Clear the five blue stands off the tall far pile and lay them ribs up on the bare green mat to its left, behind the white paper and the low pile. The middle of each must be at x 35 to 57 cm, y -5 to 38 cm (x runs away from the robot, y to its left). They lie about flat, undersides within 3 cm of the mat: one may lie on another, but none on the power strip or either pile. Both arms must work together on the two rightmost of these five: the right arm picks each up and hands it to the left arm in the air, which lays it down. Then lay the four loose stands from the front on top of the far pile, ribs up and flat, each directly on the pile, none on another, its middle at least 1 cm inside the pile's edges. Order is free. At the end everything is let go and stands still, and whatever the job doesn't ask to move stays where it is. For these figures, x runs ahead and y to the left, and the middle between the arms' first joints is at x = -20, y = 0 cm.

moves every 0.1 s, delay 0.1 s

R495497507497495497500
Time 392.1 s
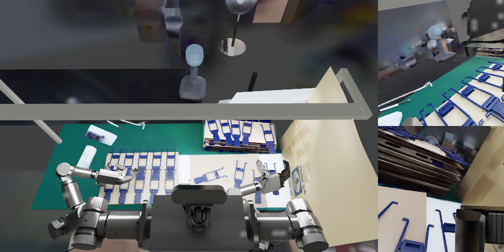C557 R607794374500535594405470511124e589793282 L392793375496538592600503503129e356777298

R491494512493491494500
R484490520490485490500
R479487527487480488500e515502495
R476488529486478487492e516501496
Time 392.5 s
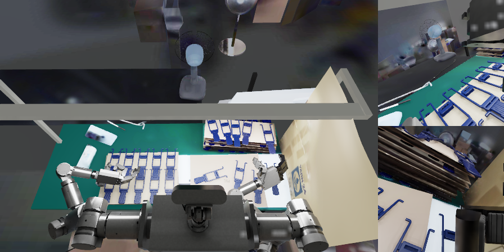C557 R602791381489548587402481497123e593793282 L392793375496538592600503503129e356777298

R474490529486478487492
R473493529486478486500
R472495528487478486500
R470497527487478485492
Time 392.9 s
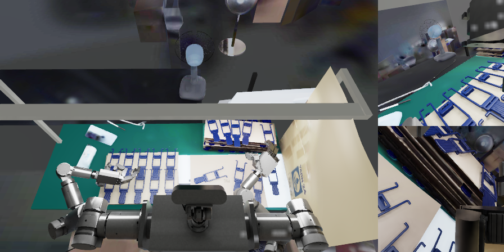C557 R590787394475569568406498467113e600794284 L392793375496538592600503503129e356777298

R469498526487478485492e513498517
R467499524488479484500e509497520
R465500522490480483500
R465501520490481483500
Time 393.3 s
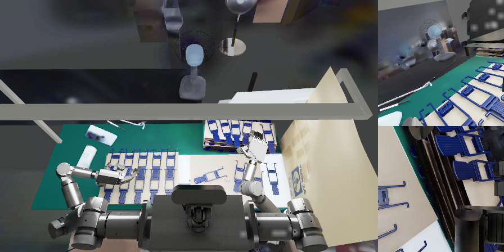C557 R576787405476586544422509438104e606793294 L392793375496538592600503503129e356777298

R466501519490482482500
R465500518491483481500
R464499516491483480500
R463498515491483479500
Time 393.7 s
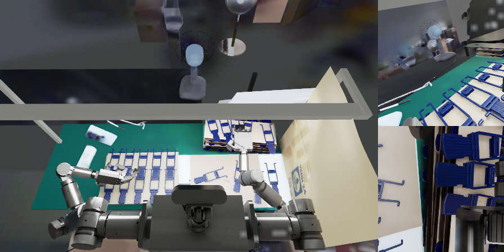C557 R561788413493596525446518418104e610787311 L392793375496538592600503503129e356777298

R463498515492484478500e488477543
R463497515492485478500e481475541
R462496513491485479500
R470496511493488482500
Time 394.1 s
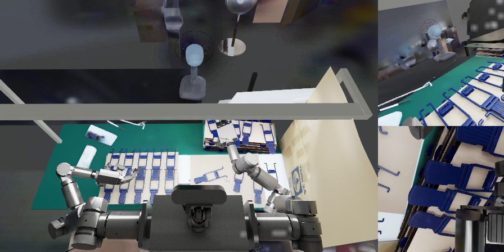C557 R545788419522597514474520406104e606777329 L392793375496538592600503503129e356777298

R477496509495491485500
R488498504497496492500e486492507
R497498500e492503497
hold
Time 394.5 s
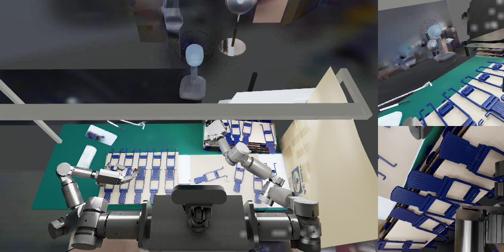C557 R536786422536593511488517402104e599769339 L392793375496538592600503503129e356777298

hold
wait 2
R502506504
R503510507
R503515507501499500500
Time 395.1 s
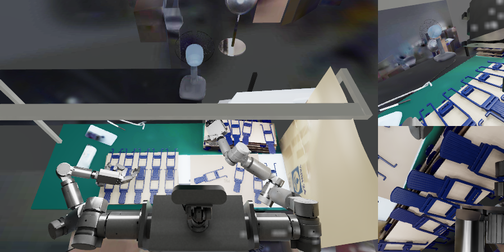C557 R537787423536593511487516402104e599770338 L392793375496538592600503503129e356777298

R502518507e500510490
R501515505500499499496e496509490
R499511502
R499506501500500500487
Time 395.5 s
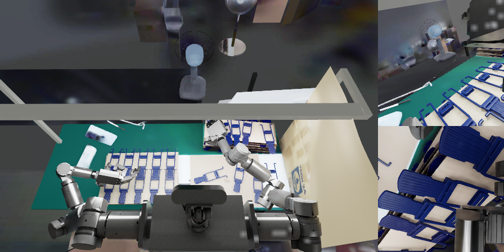C557 R538794426537592512488517402101e599772335 L392793375496538592600503503129e356777298

R499503501500500500489
R499502501500500500493
R500501501500500500487
hold
